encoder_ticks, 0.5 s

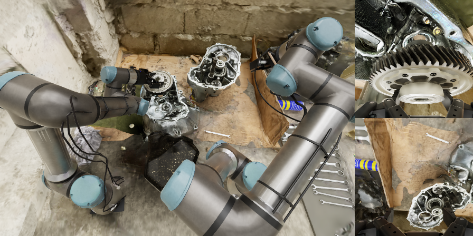R joints 45 -127 111 -94 -70 -41, 372 -387 405, 46 1 -89, 1 100 1, 88. L joints 62 -68 120 -189 -115 20, 575 46 150, 38 -69 -62, 86 51 -3, 74. Camera -135 -19 986, 48 -2 -88, -7 -100 -2
2555,606,3308,978,1249,1582,88,2753,1273,3419,-104,734,2275,74

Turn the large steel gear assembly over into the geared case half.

2555,606,3308,978,1249,1582,88,2753,1250,3411,-83,734,2274,34
